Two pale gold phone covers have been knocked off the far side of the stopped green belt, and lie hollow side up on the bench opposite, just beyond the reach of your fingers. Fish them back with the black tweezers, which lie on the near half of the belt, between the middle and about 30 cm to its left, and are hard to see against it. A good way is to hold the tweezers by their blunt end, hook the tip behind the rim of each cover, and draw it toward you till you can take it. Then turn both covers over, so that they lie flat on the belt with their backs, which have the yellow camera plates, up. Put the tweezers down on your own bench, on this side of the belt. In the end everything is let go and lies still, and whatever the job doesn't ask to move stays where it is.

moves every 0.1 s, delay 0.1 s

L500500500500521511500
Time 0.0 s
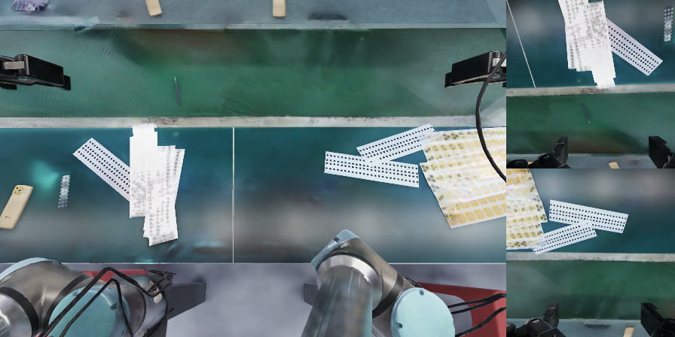C567 R592583329501587549400501501088 L413585332502588548400501503088

L500500500501542523500
L500500500501561534500
L500500500502574541500
L500500500501560533500
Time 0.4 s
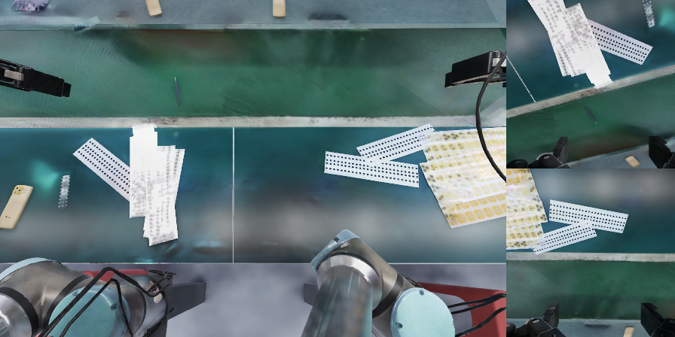C567 R592583329501587549400501501088 L413585332502588548409482537088

L500499500501543523500
L500499500501526514500
L500499500500513507500
L501500502500507504500
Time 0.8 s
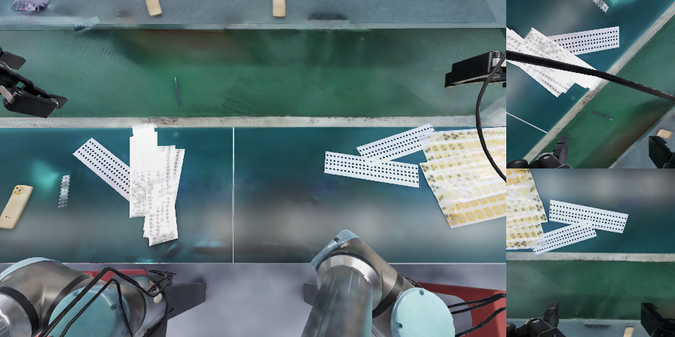C567 R592583329501587549400501501088 L413585332502588548432466565088

L502502508501505503500
L504506517501506504500
L507510528502509507500
L510516539503513509500
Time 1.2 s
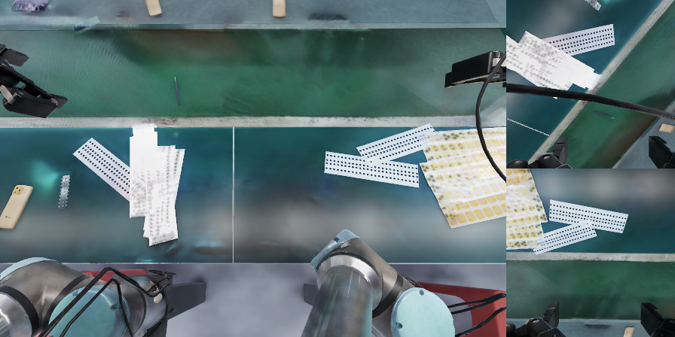C567 R592583329501587549400501501088 L413586335502588548436464568088

L513522550504517513500
L516528559505520515500
L519535567505524518500
L521542572506526521500
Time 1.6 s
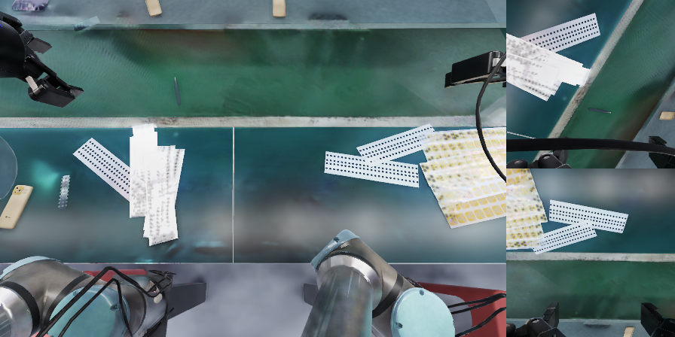C567 R592583329501587549400501501088 L416591347500586551451455575088

L523549576506529523500
L524555577506531526500
L525562577506532528500
L525567575506533530500
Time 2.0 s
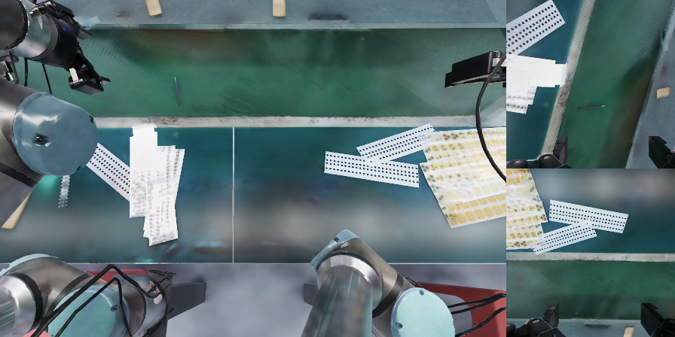C567 R592583329501587549400501501088 L422603365496583556480444581088

L525573571506534531500
L525577565505535533500
L523581559505535534500
L521583551504534535500
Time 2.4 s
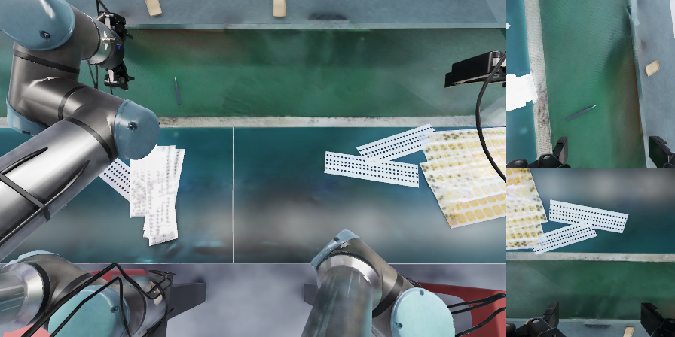C567 R592583329501587549400501501088 L428621383492578562519440578088

L519584543504534535500
L516584535503533536500
L513582527503531536500
L510580520503530535500
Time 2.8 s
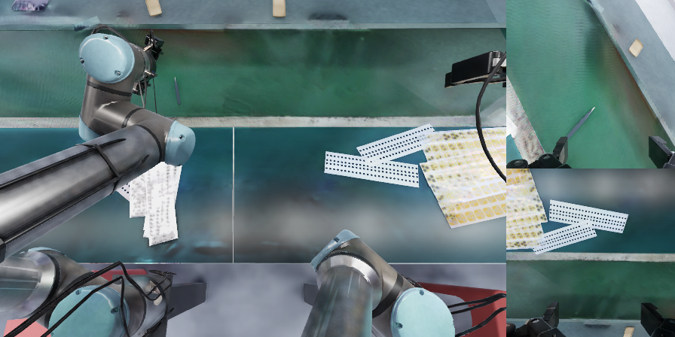C567 R592583329501587549400501501088 L433641393488573567556449565088

L507576513502528534500
L504571507502527533500
L502566501501525532500
L500560497501522530500
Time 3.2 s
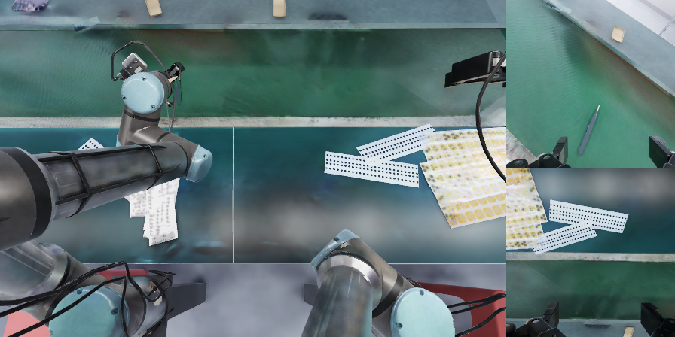C567 R592583329501587549400501501088 L434659396484567572582468548088

L498553494501520528500
L497546492501518525500
L496539491500515522500
L496532491500513519500
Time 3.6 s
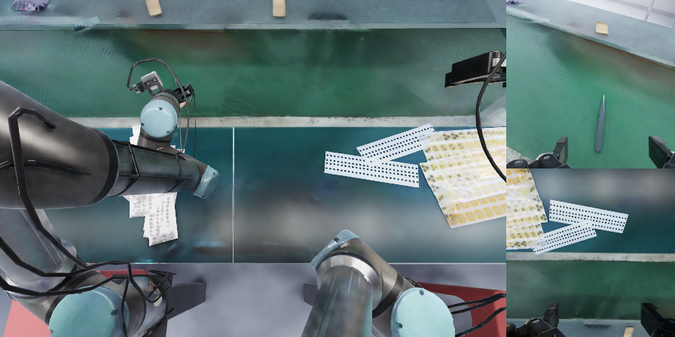C567 R592583329501587549400501501088 L434671395482563576593487533088

L496525492500510515500
L497518494500507511500
L498512496500504507500
L499507498500502504500
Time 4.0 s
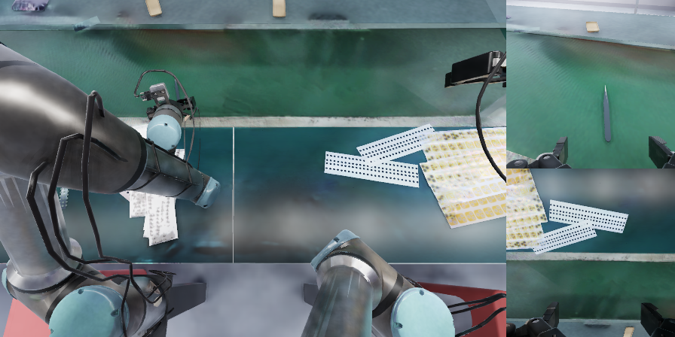C567 R592583329501587549400501501088 L433677393480560577597499526088

L499504499
L500502499
hold
hold
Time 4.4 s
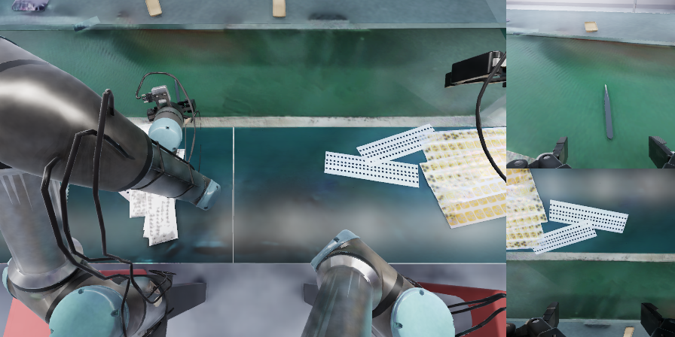C567 R592583329501587549400501501088 L433678393480560577597500525088

hold
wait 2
L499503505500500500460
L499505509500500500460
L499508514500501500460
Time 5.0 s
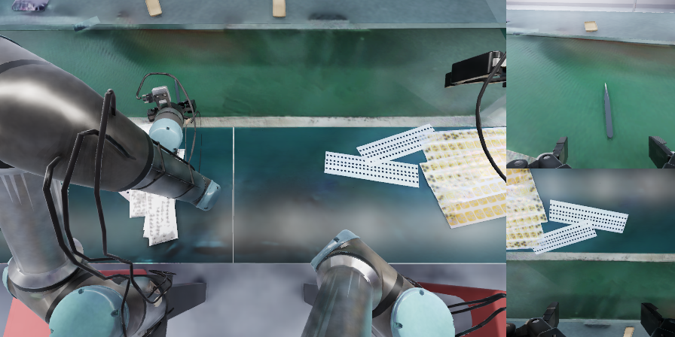C567 R592583329501587549400501501088 L433678393480560577597501525088

L499510517
L499511518500501499460
L499511519500500499467
L499508515500500500481
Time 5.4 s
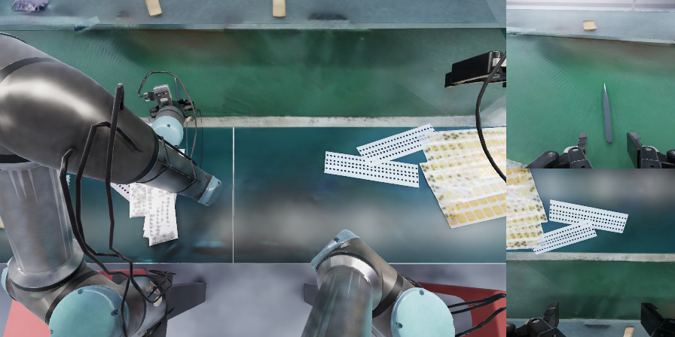C567 R592583329501587549400501501088 L433681397480560577597500524047

L499508514500500500481
L499507513500500500487
L499507512
L499507512
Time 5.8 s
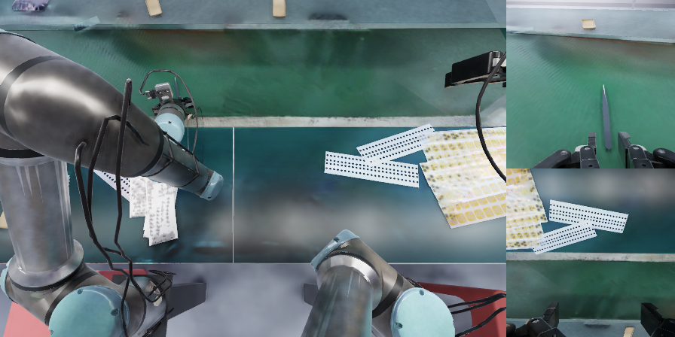C567 R592583329501587549400501501088 L433683400480560577597500524028

L499507512
L499506511
L499506510
L499506509
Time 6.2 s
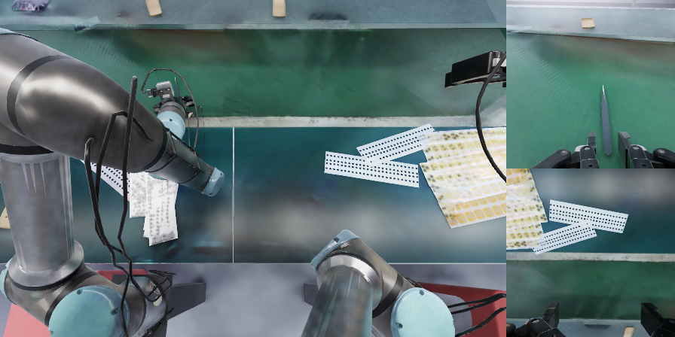C567 R592583329501587549400501501088 L433684403480560577597500524028

L499506508
L499505507
L499505506
L499504506
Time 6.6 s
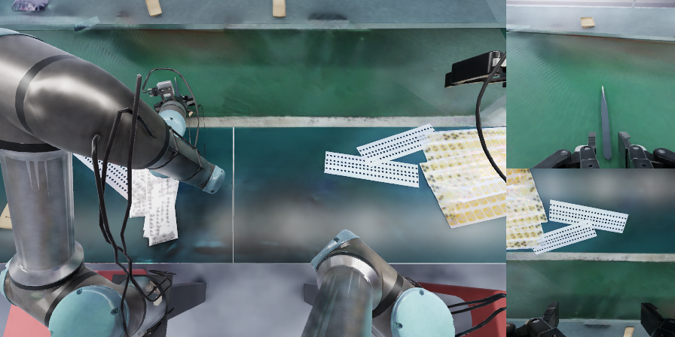C567 R592583329501587549400501501088 L432686404480560577597500524028

L499504505
L499503505
L500503504
L500503503
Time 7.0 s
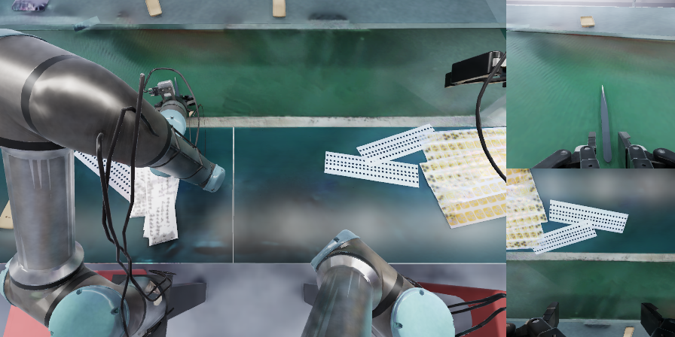C567 R592583329501587549400501501088 L432687406480560577597500524028

L500504502
L500504502
L499504502
L499504502
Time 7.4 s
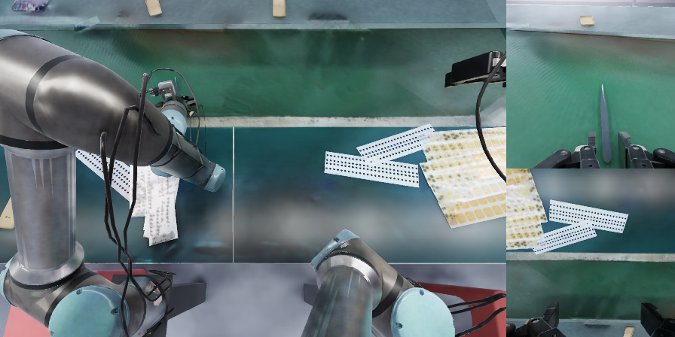C567 R592583329501587549400501501088 L432688406480560577597500524028

L499504502
L499504501
L500504501
L500503501
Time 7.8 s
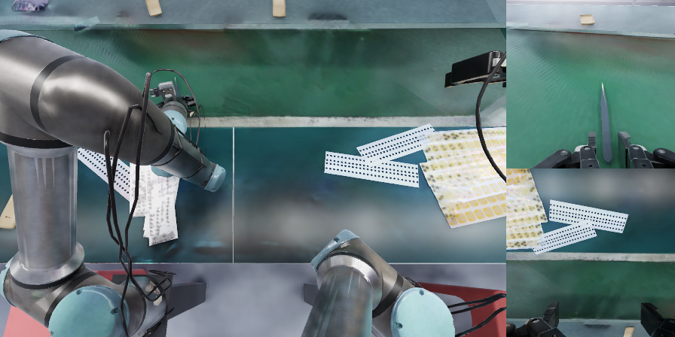C567 R592583329501587549400501501088 L432689406480560577597500524028

L500503501
L500502501
hold
hold
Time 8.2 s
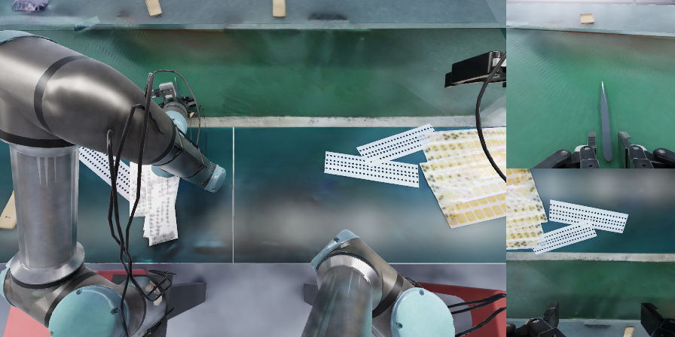C567 R592583329501587549400501501088 L432689406480560577597500524028

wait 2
L499501501
L499502501
L500503500
L500503500
L500503499
L500503499
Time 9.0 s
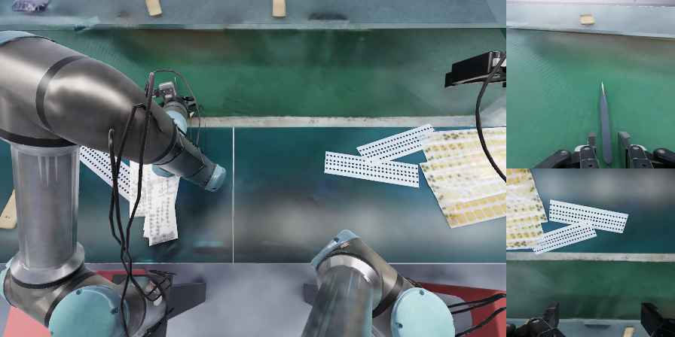C567 R592583329501587549400501501088 L432689407481560578597500524028

L500503499
L500503499
L500503499
L500503499
L500503498
L500503498
L500503498
L500503498
L500503498
L500503498
L500503498499501500471
L500503498499501500471
L500503498499501500471
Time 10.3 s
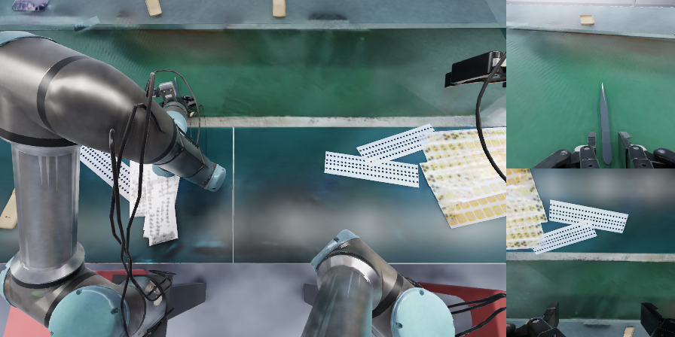C567 R592583329501587549400501501088 L432689407481560578597500524028

L500503498
L500501498499500500482
L500500498499500500491
L500500498499500500491
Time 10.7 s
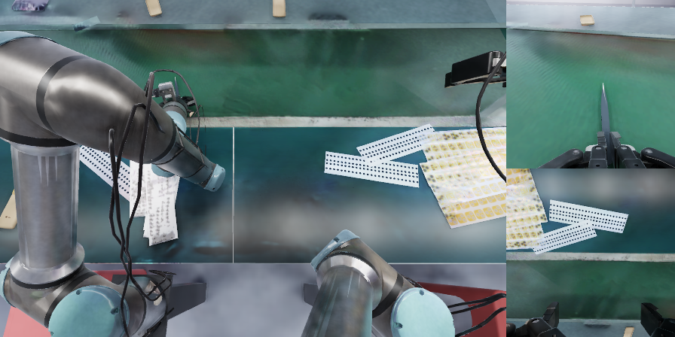C567 R592583329501587549400501501088 L432689407481560578597500524009

L500500498499500500491
hold
hold
hold
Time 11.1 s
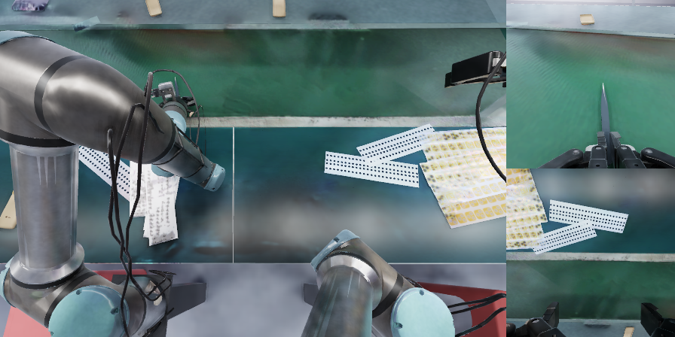C567 R592583329501587549400501501088 L432689407481560578597500524009

hold
L500494499
L500488499
L500483499
L500478500
L500476500
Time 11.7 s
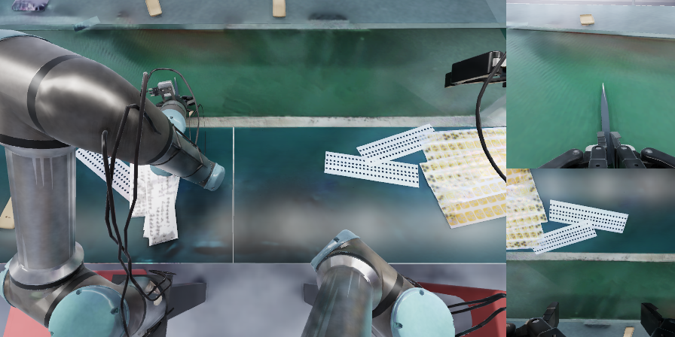C567 R592583329501587549400501501088 L432687407481561577597500524009

L500475500
L500480500
L500485499
L500491499
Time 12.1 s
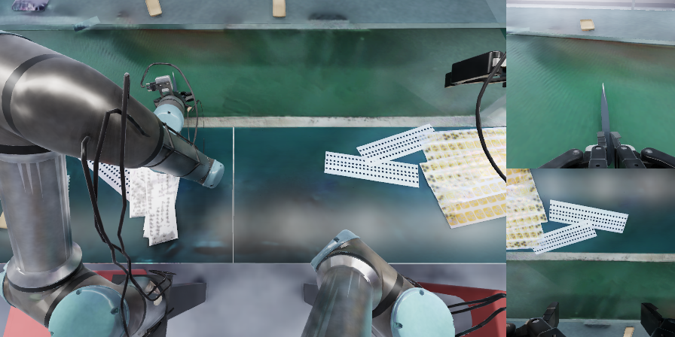C567 R592583329501587549400501501088 L432682407481561577597500524009

L500494499
L500496499
L500497500
L500498500
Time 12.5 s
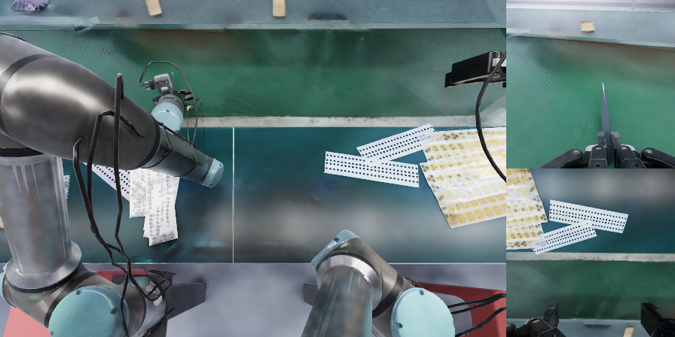C567 R592583329501587549400501501088 L432681407481561577597500524009

hold
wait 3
L501501501500501501491
L501501506500502502491
L502501512499503504491
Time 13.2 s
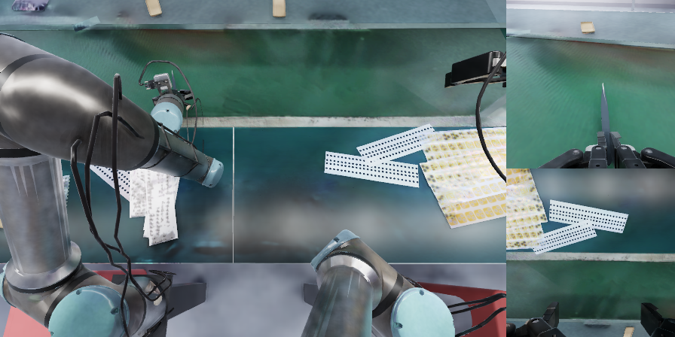C567 R592583329501587549400501501088 L432680407481560577597500524009

L502502521499505507491
L502503530498506510491
L502504539497508513491
L501504547496510515491
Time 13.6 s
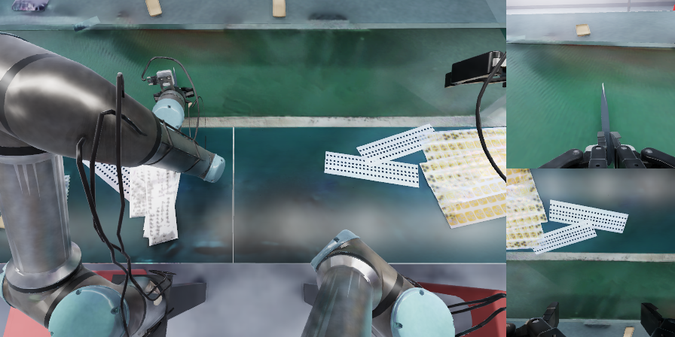C567 R592583329501587549400501501088 L433681412481560578598506520009

L500504555496512518491
L498503562495514520491
L496502568495516523491
L494501574494517525491
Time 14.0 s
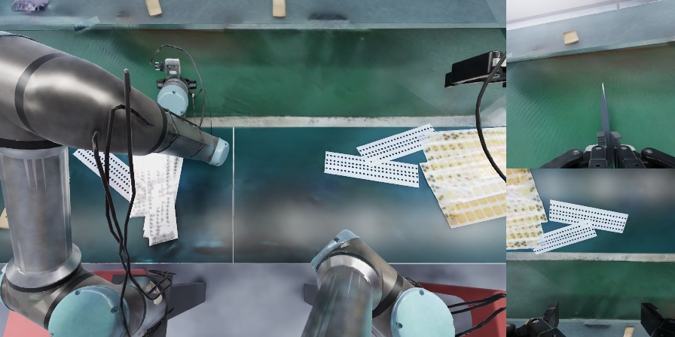C567 R592583329501587549400501501088 L433681426479559578597522509009

L491500578494518527491
L487499581493519528491
L483498582493520530491
L479496583492520531491
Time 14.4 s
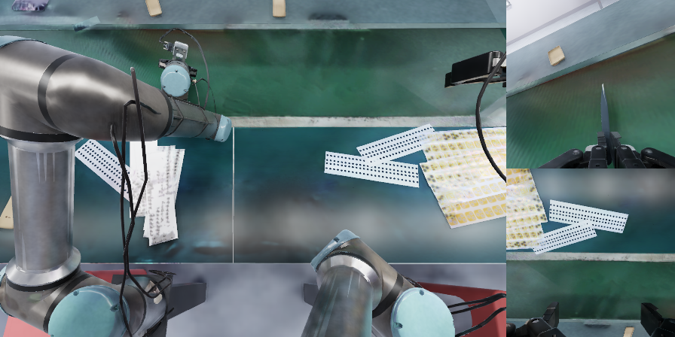C567 R592583329501587549400501501088 L431681442478558578591541495009

L475494583492521532491
L471493582491521532491
L467491580491521533491
L463490577491521533491
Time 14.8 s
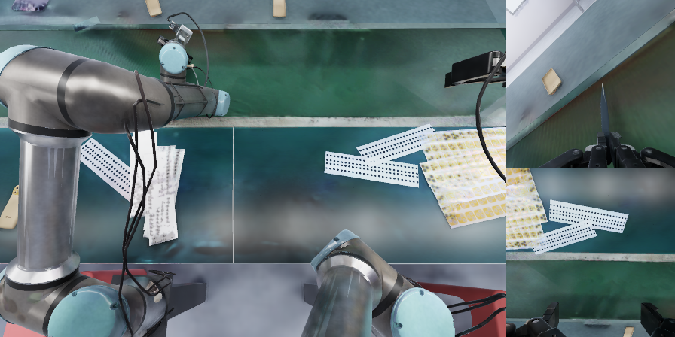C567 R592583329501587549400501501088 L426679462476557578575562477009

L460488573491521533491
L457487569491521533491
L454486564491521533491
L453485559491520532491
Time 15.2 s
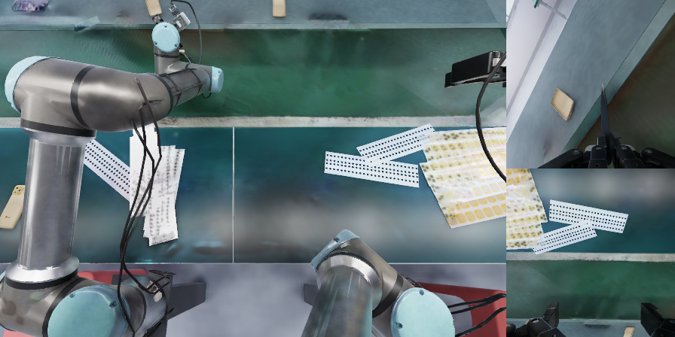C567 R592583329501587549400501501088 L416676482474556579546579459009

L451484553491519531491
L451484547491518530491
L452484541491517529491
L453485535491516527491
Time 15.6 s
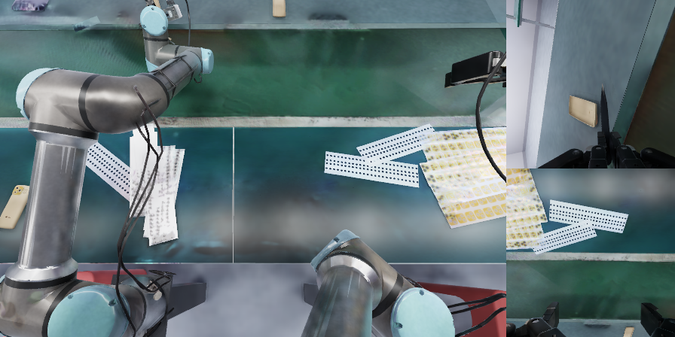C567 R592583329501587549400501501088 L404671495472555579517584448009

L455486530492515525491
L458487525493514523491
L462489521493512521491
L466490517494510518491
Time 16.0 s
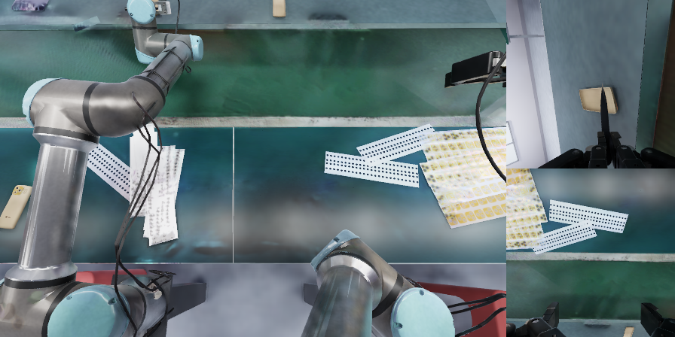C567 R592583329501587549400501501088 L394667502471554579493581442009

L471492513495509515491
L477494509496507512491
L483496506497505509491
L489499504498503505491
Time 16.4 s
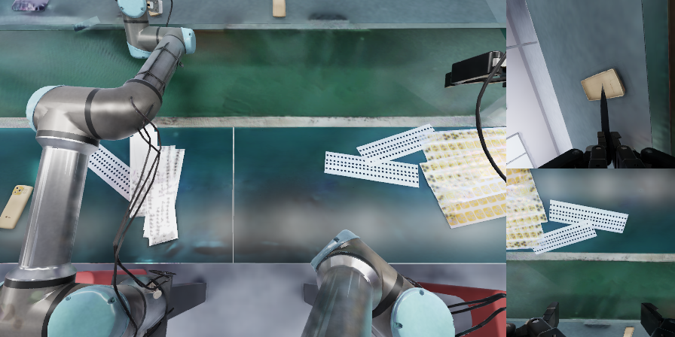C567 R592583329501587549400501501088 L387665505470553579479577440009

L494501502499502503491
L496502501
L498502500
L499502500
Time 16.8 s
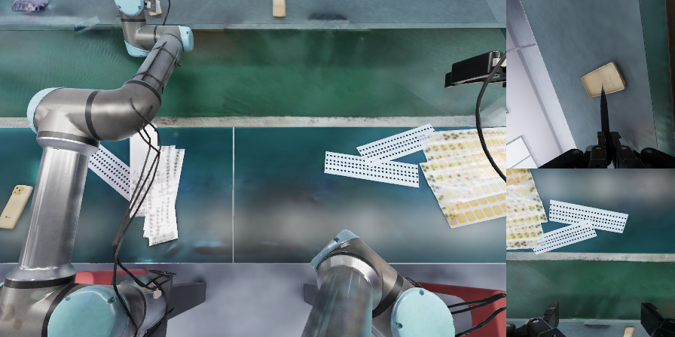C567 R592583329501587549400501501088 L386665506469553579476576440009

L499502500
hold
hold
hold
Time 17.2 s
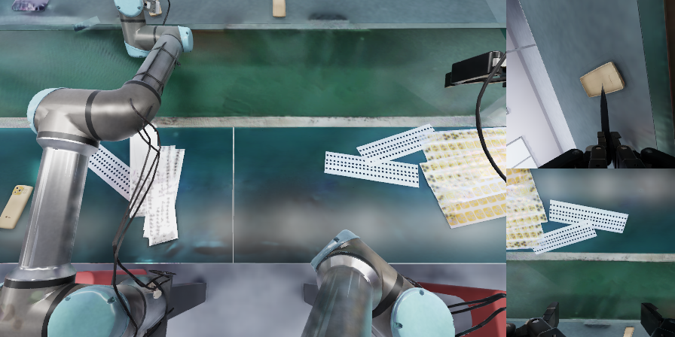C567 R592583329501587549400501501088 L386665506470553579476576440009

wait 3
L502504502
L504509504
L504514505
L504518504
L504518503
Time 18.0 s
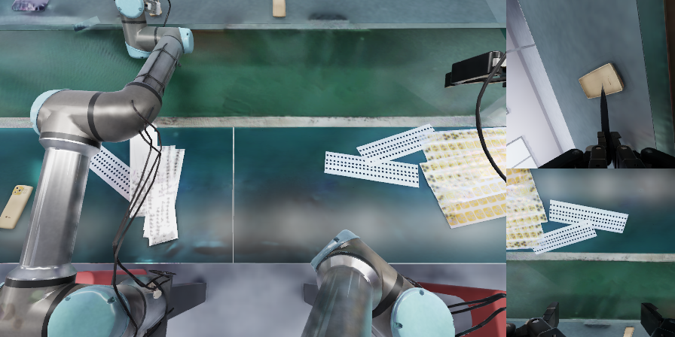C567 R592583329501587549400501501088 L386667507470553579476576440009

L503517502
L502512498
L502508495
L502504489
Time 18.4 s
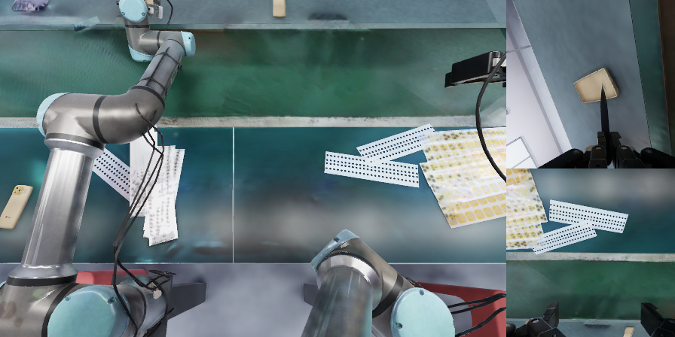C567 R592583329501587549400501501088 L386671507470553579476576440009

L503501484
L503498481
L503498479
L503497477
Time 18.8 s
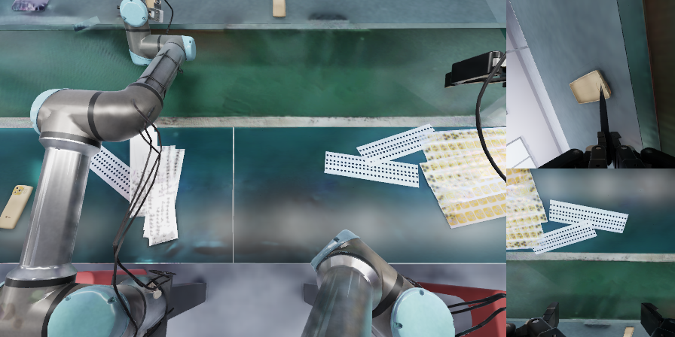C567 R592583329501587549400501501088 L387672504470553579476576440009

L504497477
L504497476
L504497476
L504497476
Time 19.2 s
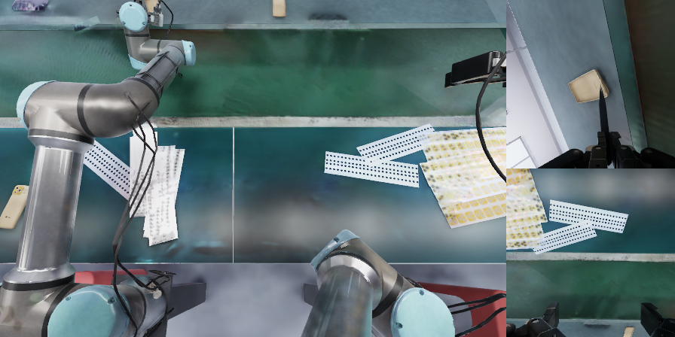C567 R592583329501587549400501501088 L387672498470553579476576440009

L503497476
L503497476
L503497476
L504497476
